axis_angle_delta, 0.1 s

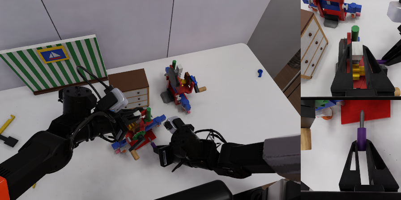R 239 -45 49, 49 53 -69, 24 -85 -47, 11. L 315 0 169, 27 -83 -49, -95 -31 0, 14. Camera 58 25 663, 51 -13 -85, -26 -97 0

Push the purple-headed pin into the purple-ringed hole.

right position: 0.8 0.8 0.8; rotation: 0.89 -0.45 0.04 2.3; gripper: 0.0
left position: 0.0 0.0 0.0; gripper: 0.0
